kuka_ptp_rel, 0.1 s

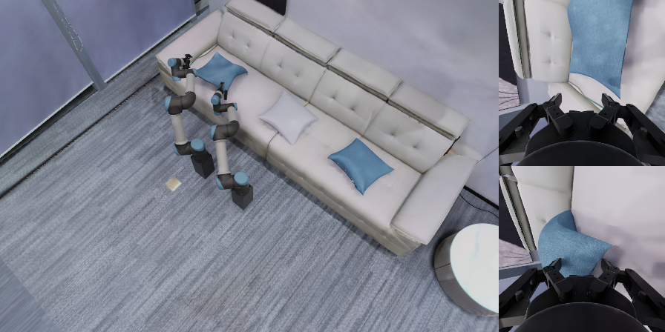R joints -132 -27 51 -178 -108 100, 623 523 491, 80 42 -42, -38 -18 -91, 85. L joints -134 -61 73 -145 -118 114, 549 847 668, 76 10 -64, -62 -15 -77, 85. Camera -813 -1030 2933, 35 30 -89, 64 -76 0

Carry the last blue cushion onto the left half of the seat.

R: PTP_REL {A1 0.15, A2 -0.96, A3 1.46, A4 0.04, A5 -0.08, A6 0.19}
R: GRIP(85.0)
L: PTP_REL {A1 0.07, A2 -0.20, A3 -0.30, A4 0.53, A5 -0.05, A6 0.06}
L: GRIP(84.9)
